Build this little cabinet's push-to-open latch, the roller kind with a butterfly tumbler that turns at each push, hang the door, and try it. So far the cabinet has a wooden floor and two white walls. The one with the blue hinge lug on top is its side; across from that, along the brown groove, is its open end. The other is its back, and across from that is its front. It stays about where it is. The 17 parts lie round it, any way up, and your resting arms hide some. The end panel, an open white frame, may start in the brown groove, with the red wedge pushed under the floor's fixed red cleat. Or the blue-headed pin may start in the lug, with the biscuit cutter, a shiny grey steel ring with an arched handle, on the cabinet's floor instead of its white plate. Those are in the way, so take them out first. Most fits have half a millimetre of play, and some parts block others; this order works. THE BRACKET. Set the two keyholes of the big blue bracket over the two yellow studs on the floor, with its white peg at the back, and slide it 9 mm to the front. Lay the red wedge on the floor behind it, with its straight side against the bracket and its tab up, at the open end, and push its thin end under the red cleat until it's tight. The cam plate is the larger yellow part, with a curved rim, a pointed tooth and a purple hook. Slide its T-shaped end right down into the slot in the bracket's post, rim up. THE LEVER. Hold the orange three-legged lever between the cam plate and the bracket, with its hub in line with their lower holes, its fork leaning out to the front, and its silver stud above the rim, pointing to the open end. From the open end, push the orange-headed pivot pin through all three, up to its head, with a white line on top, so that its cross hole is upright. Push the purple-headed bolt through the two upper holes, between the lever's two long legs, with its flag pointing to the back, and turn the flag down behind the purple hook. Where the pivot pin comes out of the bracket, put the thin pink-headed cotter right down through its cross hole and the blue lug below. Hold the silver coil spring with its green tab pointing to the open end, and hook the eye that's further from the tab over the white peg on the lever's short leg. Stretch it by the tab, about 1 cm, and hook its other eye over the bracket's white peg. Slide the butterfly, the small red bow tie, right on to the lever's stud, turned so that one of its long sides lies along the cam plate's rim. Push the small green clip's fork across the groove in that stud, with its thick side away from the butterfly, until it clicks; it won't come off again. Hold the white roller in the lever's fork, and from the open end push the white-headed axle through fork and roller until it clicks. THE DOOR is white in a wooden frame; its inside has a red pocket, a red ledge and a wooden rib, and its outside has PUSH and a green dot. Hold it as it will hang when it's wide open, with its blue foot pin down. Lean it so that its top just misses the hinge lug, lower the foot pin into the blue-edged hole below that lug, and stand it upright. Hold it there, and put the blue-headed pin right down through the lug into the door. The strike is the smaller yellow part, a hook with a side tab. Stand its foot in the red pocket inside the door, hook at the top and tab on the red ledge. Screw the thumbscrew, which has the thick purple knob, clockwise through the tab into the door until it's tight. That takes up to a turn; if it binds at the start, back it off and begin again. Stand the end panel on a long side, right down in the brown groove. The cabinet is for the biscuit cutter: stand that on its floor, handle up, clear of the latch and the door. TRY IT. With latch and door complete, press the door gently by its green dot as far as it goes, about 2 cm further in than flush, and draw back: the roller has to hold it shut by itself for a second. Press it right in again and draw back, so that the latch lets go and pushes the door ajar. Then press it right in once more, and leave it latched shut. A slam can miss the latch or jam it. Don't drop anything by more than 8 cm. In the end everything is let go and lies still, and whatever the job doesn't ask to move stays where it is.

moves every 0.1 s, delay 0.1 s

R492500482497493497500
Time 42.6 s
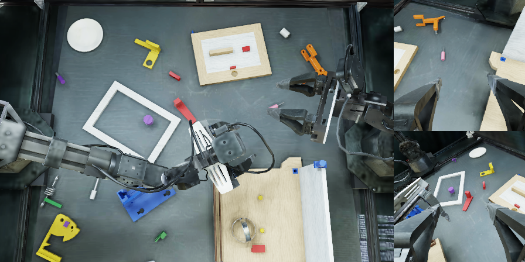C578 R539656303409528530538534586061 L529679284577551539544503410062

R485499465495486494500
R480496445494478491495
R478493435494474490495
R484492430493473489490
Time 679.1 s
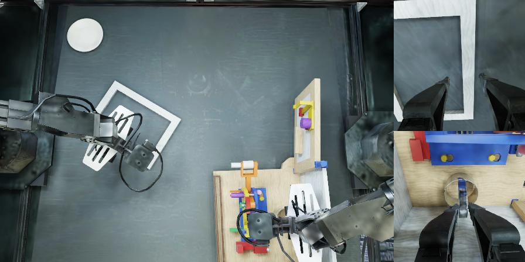C578 R556691241498600501496499600011 L453706288503600499449501414040

R503502501 L492508498499500504500
R504502500 L491508498499500504500
R504502500 L491508498500500504500
R504502500 L491508498500500504500
R504503501 L491508498500500504500
R504504501 L492508498499500504500
R503504500 L492508498499500504500
R503506500 L492508498500500504500
R503506500 L492508498500500504500
R503506500 L492508498500500504500
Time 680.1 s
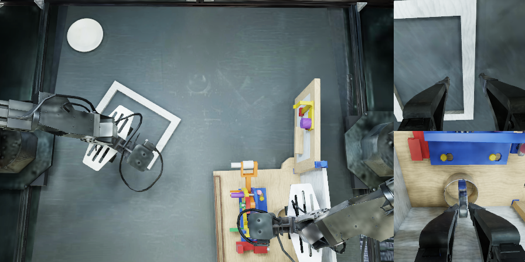C578 R556692242498600501495499600011 L453706288503600499449501414040

R502506500 L492508498499500504500
R500500500 L491508498499501505500
L492508498500500504500
L491508498500500504500
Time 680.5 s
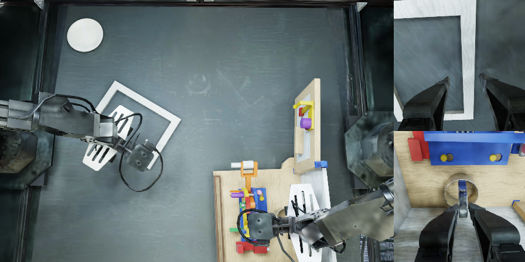C578 R556692241498600501495499600011 L453706288503600499449501414040

L492507498499500504500
L492508498499500504500
L492508498500500504500
L491508499500500504500
L492508498500500504500
R500499500500500501514 L490511497499500505500
L487515496499501507500
R500499499499500501513 L485518495499501507500
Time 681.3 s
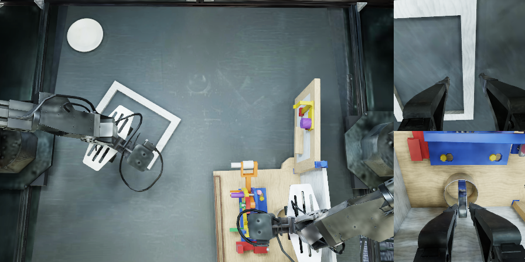C578 R556692242499600501495499600018 L453706288502600499449500414040

L484519495499501507500
R500493500 L486518495499501507500
R500487500 L489517496500501506500
R500478500 L490514496500501505500
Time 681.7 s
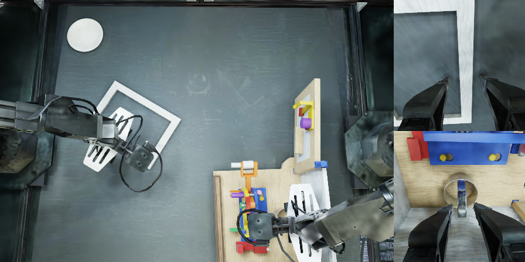C578 R557691242500600502495498600025 L451710288499600499449498414040

R498473498 L490510497500501504500
R498475498 L490509497499500504500
R498478498 L489508497499500504500
R497481498 L490508497500501504500
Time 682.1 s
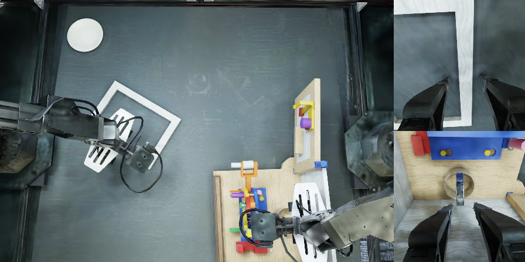C578 R557685242500600502495498600025 L451710287499600499449498414040

R497483498 L491507498500501504500
R498485498 L490507497500501504500
R497486498 L490508497500500505500
R498486498 L490507497499500504500
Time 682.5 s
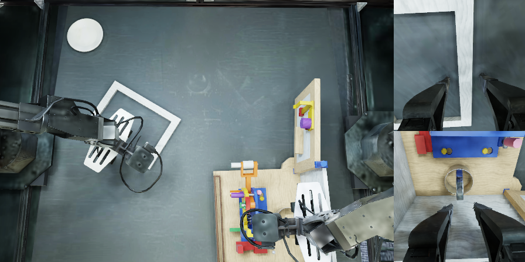C578 R557681242500600502496498600025 L451711287499600499449499414040

R497486498 L491507497499500504500
R498488498 L491507497500501504500
R498492498 L491507498500501504500
R497494498 L490508497500501504500
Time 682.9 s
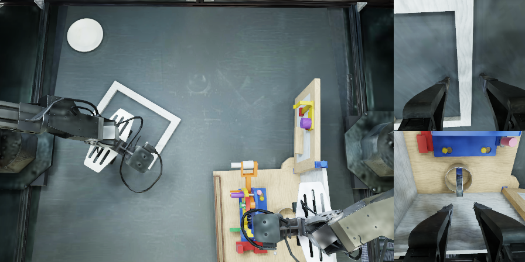C578 R557678242500600502496498600025 L451711287499600499449498414040

R497495498 L490508497499501504500
R497495498 L490507497499501504500
R498495498 L490508497500501505500
R498495498 L491507498500500504500
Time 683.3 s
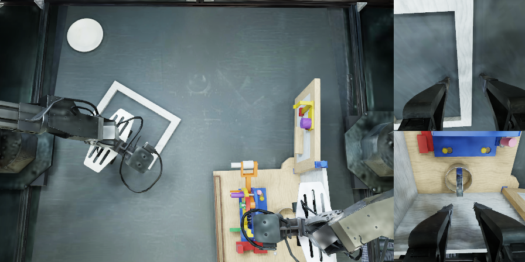C578 R557678242500600502496498600025 L451711287499600499449498414040

R497495499 L491507497500500504500
R498495498 L491507497499500504500
R498495498 L491507497499501504500
R498495498 L491507497500501504500
R498495498 L490508497500500505500
R498495498 L491507497500500504500
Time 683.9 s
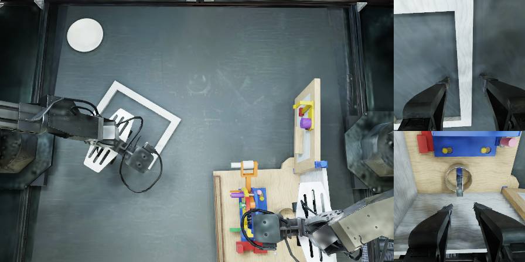C578 R557678242499600502496498600025 L451711287499600499449498414040

R498496498 L491507497499500504500
R498497499 L491508498499500504500
R499497499 L490507497500500504500
R499497499 L491507497500501504500
R499497499 L491507497500501504500
R498497498 L491508498499501504500
R499497499 L491507498499501504500
R499498499 L491507497500500504500
R499498499 L490507497500500505500
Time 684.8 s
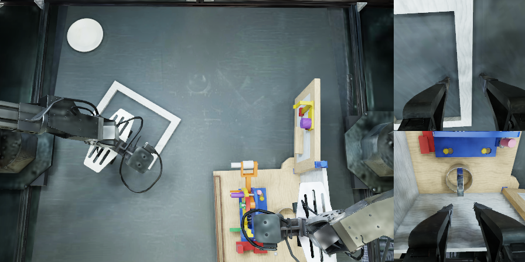C578 R557677242499600501496499600025 L451711287499600499448498414040

R499498499 L491507497500500504500
R499498499 L491507498500500504500
R498498499 L491507498499500504500
R499498499 L491507497499501504500
R498499499 L491507497500501504500
L491507497500501504500
L491507497499500504461
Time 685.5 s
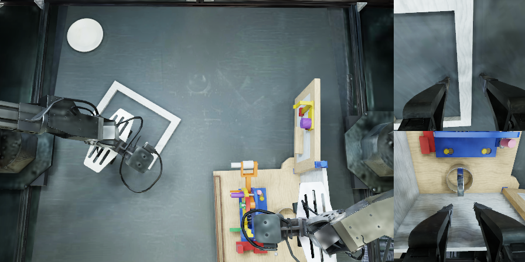C578 R557677242499600501496499600025 L451711287499600499449498414040

L491508497499500504461
L491507497500500504475
L491507497500501504484
L491508497500501504484
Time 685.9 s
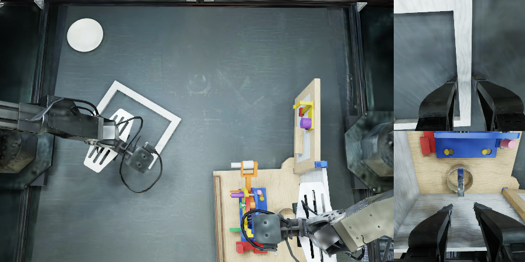C578 R556677241498600501496499600025 L451711287499600499449498414018

L491507497500501504484
L491507498500501504490
L491507498499500504490
L491507498499500504490
L491507497500501504490
L491508497500500504490
L491507497500500504490
L491507497499500504490
L490508498499501505490
L491507497500501504490
L491507498500500504490
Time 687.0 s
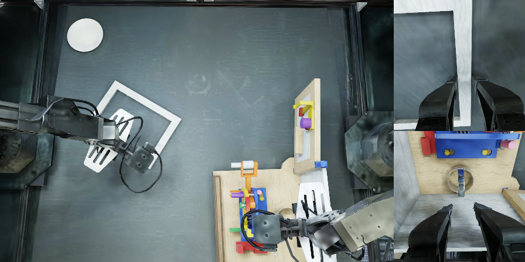C578 R556677241498600500495499600025 L451711287499600499449498414018

L491507497500501504490
L491507497500501504490
L491507497500500504490
L491508498499500504490
L491507498499500504490
L491507497500501504490
L491507497500500504490
L491508497500500504490
L491507498499500504490
L491507498499501504490
L491507497500501504490
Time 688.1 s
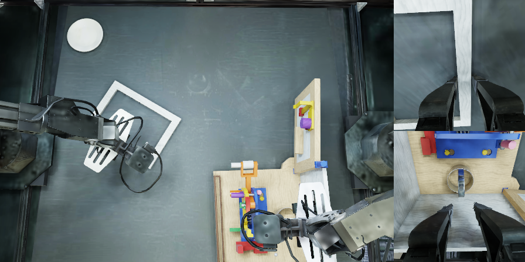C578 R556677241498600500495499600025 L451711287499600499449498414018

L491507498500500504490
L491508497500500504490
L491507497500500504490
L491507497499501504490
R498483501 L493488498499501504490
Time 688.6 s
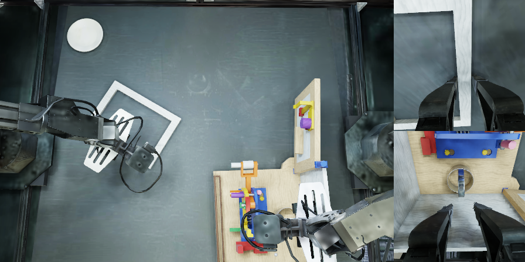C578 R556677241498600500495499600025 L451711287499600499449499414018

R497466500 L496469499500501504490
R496450505499502499500 L506455495498495498490
R497442509496504498500 L515452490496489492490
R506455529489511494500 L523461482492482485490
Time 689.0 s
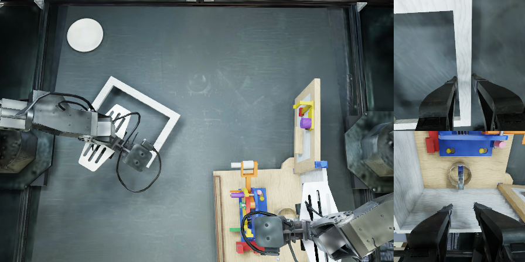C578 R555663242500600500497500600025 L453697286503600497454499411018

R516469546483517491500 L527471477489477481490
R522481556479522489492 L529474474486475479490
R528489557478523488492 L527476474485475479490
R530494554476523490490 L523476475483476480490
